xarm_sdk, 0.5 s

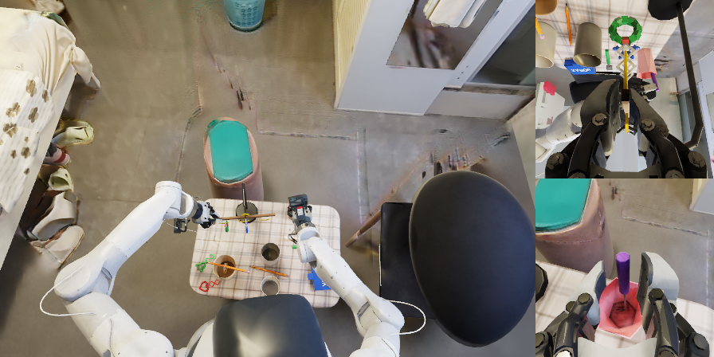R 596 -91 144, 91 25 -34, 27 -96 3, 31. L 455 198 246, 8 -50 -87, 99 15 0, 8. Camera 77 6 1433, 42 2 -91, 7 -100 2
right.set_servo_cartesian([595.8, -90.9, 144.1, 175.3, -70.2, 20.1])
right.set_gripper_position(209)
left.set_servo_cartesian([454.6, 198.0, 246.0, -180.0, 30.1, 98.9])
left.set_gripper_position(51)

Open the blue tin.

right.set_servo_cartesian([562.8, -101.6, 159.3, 180.6, -69.7, 15.5])
right.set_gripper_position(217)
left.set_servo_cartesian([454.6, 198.2, 246.0, -180.0, 30.1, 98.9])
left.set_gripper_position(0)
